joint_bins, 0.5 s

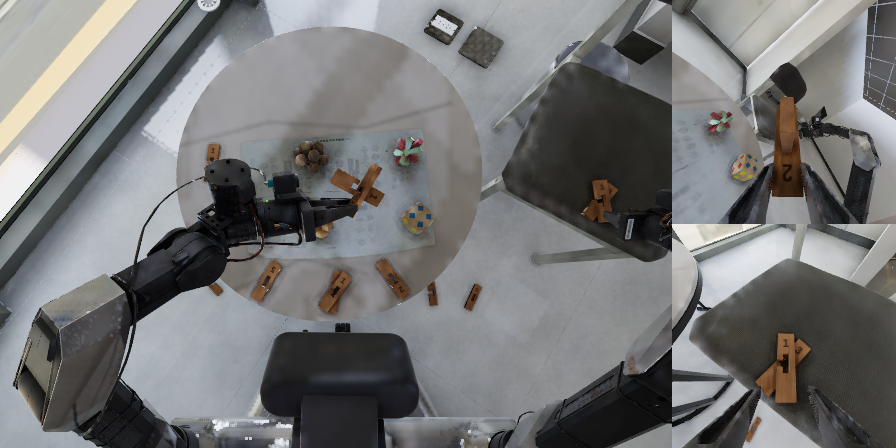R joints -43 103 -93 29 32 -31, 421 -552 515, 45 -4 -89, 6 -100 8, 45. L joints -36 99 -82 -11 -39 -23, 409 -9 650, 19 -96 -20, -52 -27 81, 25. Camera 302 0 1161, 15 2 -99, 0 -100 -2

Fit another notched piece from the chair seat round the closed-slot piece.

129 133 126 128 127 131 124 127 129 130 123 129 137 0
